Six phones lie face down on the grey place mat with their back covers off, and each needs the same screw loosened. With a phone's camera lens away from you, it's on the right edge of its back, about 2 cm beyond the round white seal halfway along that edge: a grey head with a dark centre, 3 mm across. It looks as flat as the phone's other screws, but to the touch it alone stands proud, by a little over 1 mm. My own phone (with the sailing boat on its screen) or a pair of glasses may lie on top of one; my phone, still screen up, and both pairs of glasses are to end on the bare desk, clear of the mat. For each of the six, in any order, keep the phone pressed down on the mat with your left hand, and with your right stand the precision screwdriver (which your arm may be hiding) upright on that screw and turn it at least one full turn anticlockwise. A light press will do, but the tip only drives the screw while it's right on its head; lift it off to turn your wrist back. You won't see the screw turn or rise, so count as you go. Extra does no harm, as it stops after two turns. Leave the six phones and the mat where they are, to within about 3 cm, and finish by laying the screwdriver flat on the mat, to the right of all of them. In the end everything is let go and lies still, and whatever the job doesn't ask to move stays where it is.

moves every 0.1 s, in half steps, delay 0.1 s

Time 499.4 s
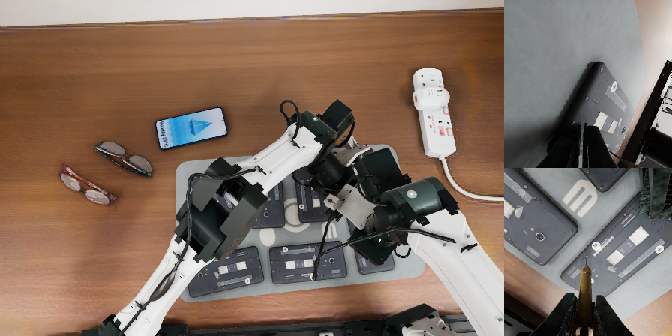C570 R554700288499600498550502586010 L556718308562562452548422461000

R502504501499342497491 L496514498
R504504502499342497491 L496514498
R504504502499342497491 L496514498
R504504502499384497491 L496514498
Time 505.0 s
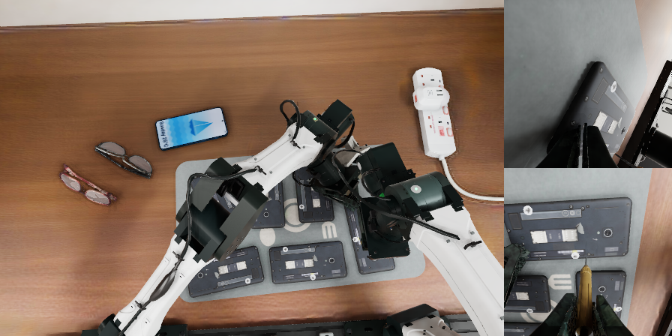C570 R554698288500600500508500400010 L556718308562562452548422461000

L496514498
L496514498
L496514498
L496514498
R500502500 L496514498
R498504499 L496514498
R498504499 L496514498
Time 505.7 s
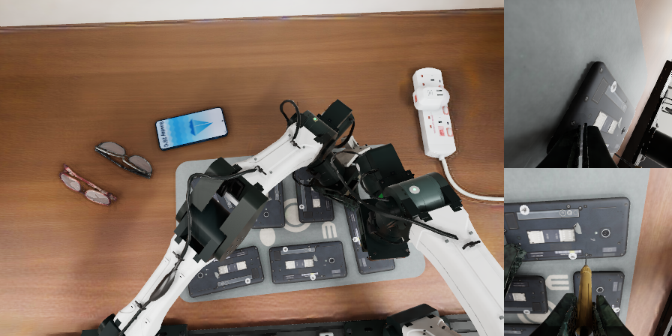C570 R554698287500600499508499400010 L556718308562562452548422461000

R499504502 L496514498
R499504502 L496514498
R499504502 L496514498
R500504500 L496514498
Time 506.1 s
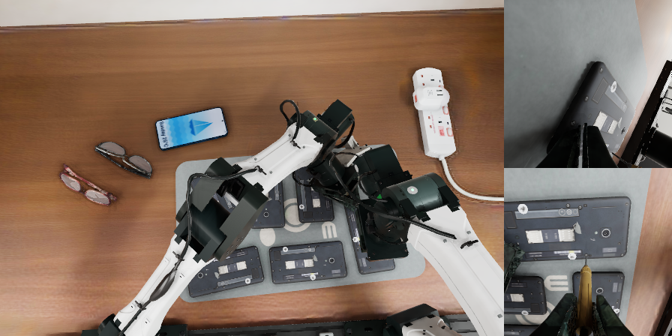C570 R553699287500600499509499400010 L556718308562562452548422461000

R501504503 L496514498
L496514498
R501502503 L496514498
R500502500 L496514498
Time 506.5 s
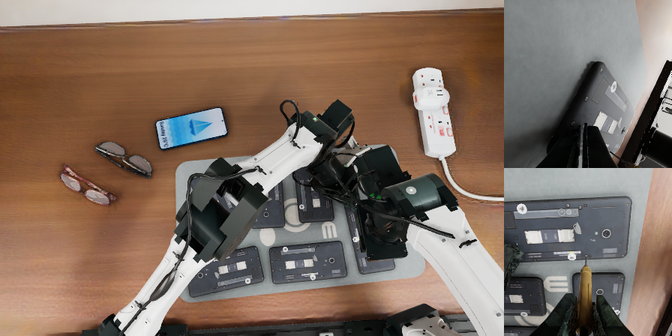C570 R553700287500600499509499400010 L556718308562562452548422461000

R500502500 L496514498
R501504498 L496514498
R501504498 L496514498
R501504498 L496514498
R501504498 L496514498
R503504499 L496514498
R503504499 L496514498
R501504498 L496514498
R501504498 L496514498
R501504498 L496514498
R501504498 L496514498
R501504498500478500491 L496514498
R501504498500456500491 L496514498
R501504498500418500491 L496514498
R501504498500386500491 L496514498
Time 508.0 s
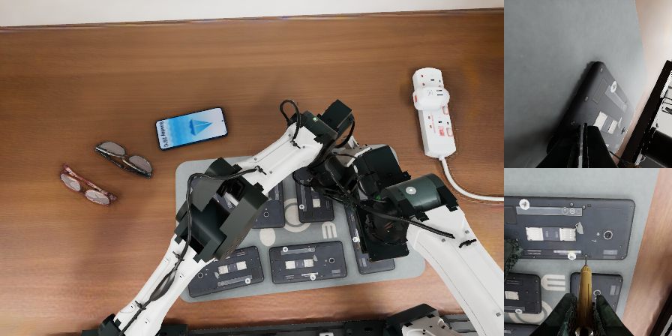C570 R553700287500600499525499403010 L556718308562562452548422461000

R501504498501364498491 L496514498
R501504498501352498491 L496514498
R503504499500348500491 L496514498
R503504499500346500491 L496514498
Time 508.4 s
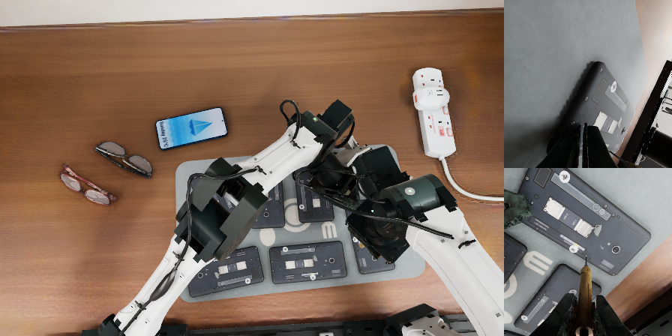C570 R554700287500600499580499439010 L556718308562562452548422461000

R503504499500344500491 L496514498
R501504498500344500491 L496514498
R501504498500344500491 L496514498
R503504499500344500491 L496514498
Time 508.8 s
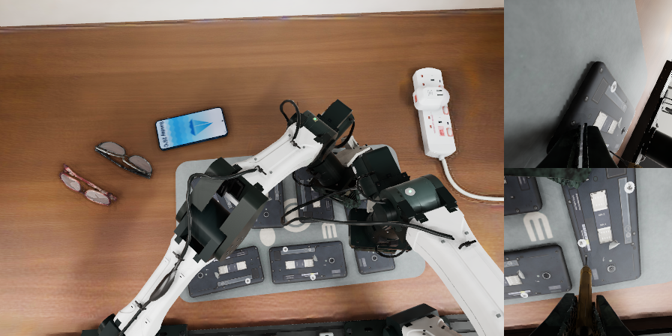C570 R554700287500600499599500510010 L556718308562562452548422461000

R503504499500344500491 L496514498
R503504499500344500491 L496514498
R501504498500344500491 L496514498
R501504498500344500491 L496514498
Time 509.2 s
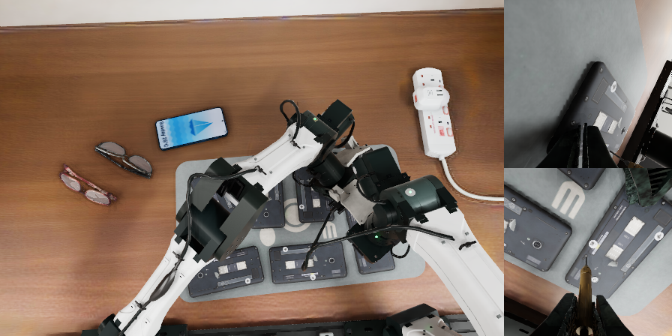C570 R554700288500600498565502576010 L556718308562562452548422461000

R503504499500344500491 L496514498
R503504499500342500491 L496514498
R503504499500342500491 L496514498
R503504499500344500491 L496514498
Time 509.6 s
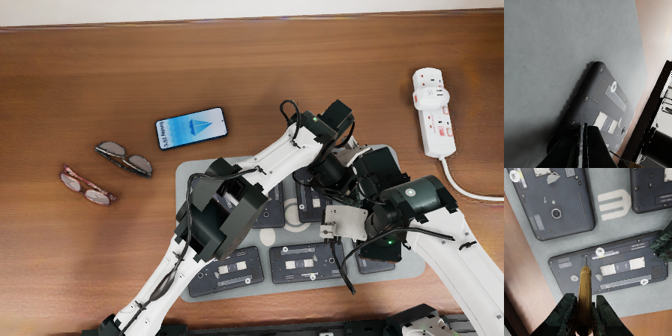C570 R554700288501600498495502600010 L556718308562562452548422461000

R503504499500388500491 L496514498
R503504497500432500491 L496514498
R503504499500466500491 L496514498
R504504500500484500491 L496514498
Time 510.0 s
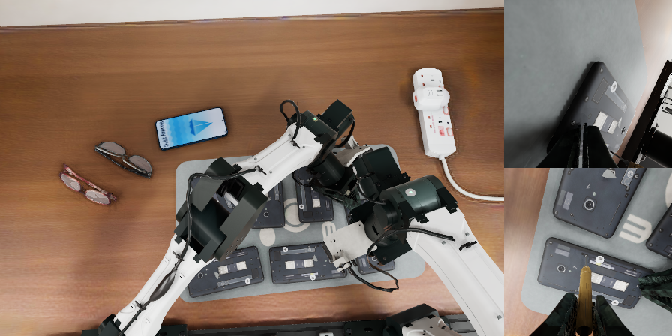C570 R554700288501600498452503587010 L556718308562562452548422461000

R504504500500492500491 L496514498
R504504500 L496514498
R503504499 L496514498
R503504499 L496514498
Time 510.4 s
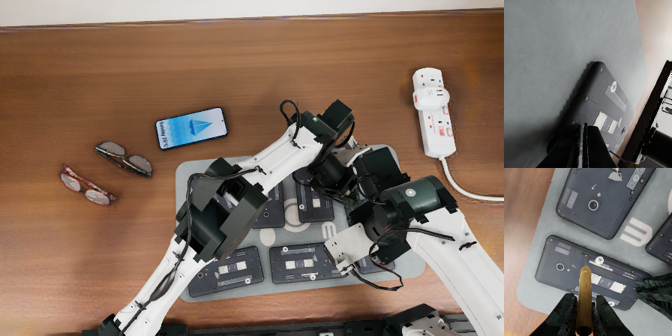C570 R554700288501600498448503586010 L556718308562562452548422461000

R505504498500500500509 L496508498502500505509
R505504498 L496502498
R504504500 L495484502
R503504497 L494466504
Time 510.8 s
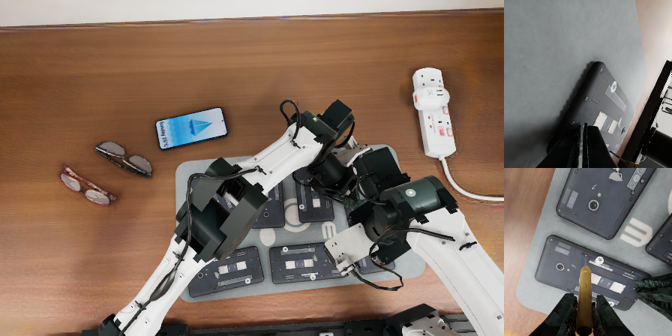C570 R554700288501600498448503585010 L555718308562562452548422461000

R503504499 L496448509
R504504500 L501432518507500499500
R504504500 L507426523510500491500
R504504500 L511426524510500487500
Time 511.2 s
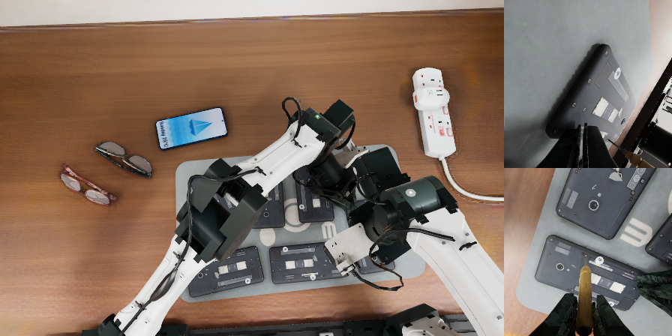C570 R554700288501600498448503585010 L553716307557565450554425462000

R503500499 L510434522507500488500
R503494499 L512436523508500486500
R504480500 L512444523511500485500
R504466500 L509450519508500486500
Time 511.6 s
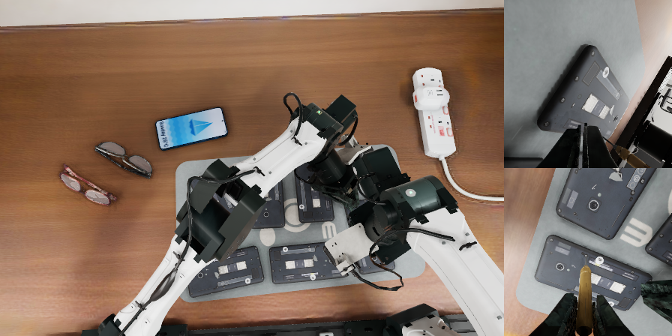C570 R554700288501600498448503585010 L554714307557566450554425462000

R504454506504506502500 L508452517507500488500
R500444520509512504500 L506452516507500488500
R502456536518538510500 L496448524509498489500
R508472547523562517500 L483448525511498494500
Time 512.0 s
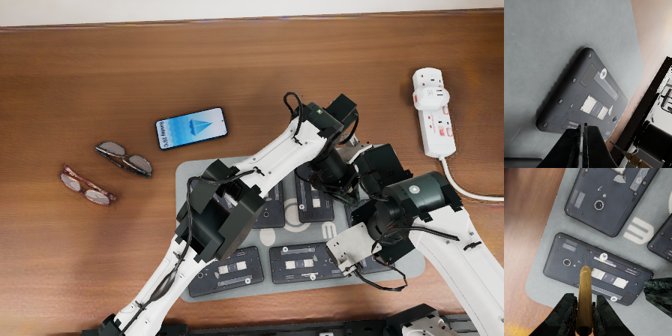C570 R554695288502600497451504587010 L554713308557566451553425461000

R518490560528594525500 L451438538517492501500
R520504565530616532500 L420428554524486506500
R528516556526628542500 L385426563528482512540
R532518551523632547500 L366434562529480519540
